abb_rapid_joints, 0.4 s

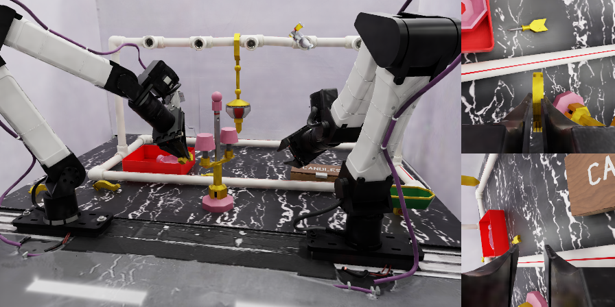R joints 18 69 14 29 -5 63, 297 -160 94, 83 36 -43, -19 -55 -81, 32. L joints -45 65 36 -17 -12 -42, 226 101 106, 63 -33 -70, -9 -93 36, 12. Camera -589 -155 383, 94 15 -31, 16 -99 0
T_ROB_R: MoveAbsJ [18.3,69.3,14.3,29.2,-5.0,62.7], vmax, fine, tool0;
T_ROB_R: g_MoveTo 31.5;
T_ROB_L: MoveAbsJ [-44.5,65.2,36.0,-16.7,-12.0,-42.1], vmax, fine, tool0;
T_ROB_L: g_MoveTo 11.8;

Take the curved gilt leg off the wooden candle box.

T_ROB_R: MoveAbsJ [10.9,58.9,15.9,3.8,3.7,90.9], vmax, fine, tool0;
T_ROB_R: g_MoveTo 31.1;
T_ROB_L: MoveAbsJ [-71.8,63.8,28.6,-33.6,-46.5,-65.8], vmax, fine, tool0;
T_ROB_L: g_MoveTo 0.0;
